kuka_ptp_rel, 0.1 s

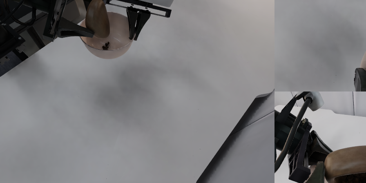R joints 21 71 -25 -31 -23 35, 310 -139 246, 74 54 -40, 48 -84 -24, 76. L joints -37 116 -80 -44 28 40, 361 -62 164, 25 -60 -76, -71 -64 27, 4. Camera 611 -330 545, -30 34 -89, 75 66 0

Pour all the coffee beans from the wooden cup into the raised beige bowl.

R: PTP_REL {A1 -1.98, A2 0.80, A3 2.84, A4 -0.85, A5 -6.81, A6 -2.06}
R: GRIP(35.5)
L: PTP_REL {A1 0.06, A2 -0.24, A3 -0.46, A4 0.58, A5 0.92, A6 0.09}
L: GRIP(0.0)
